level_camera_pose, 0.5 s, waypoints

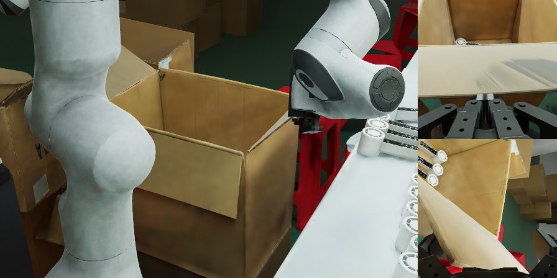R 193 446 1002, -25 43 87, 6 -89 46, 85. L -360 519 1506, 66 61 -44, -55 -1 -84, 1. Camera 688, 0 48 88, 100 0 0
R548611500475543587506411546085 L410630627566561456445499416001

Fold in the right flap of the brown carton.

R540604507468551580506417555085 L419616620564565459447500415000
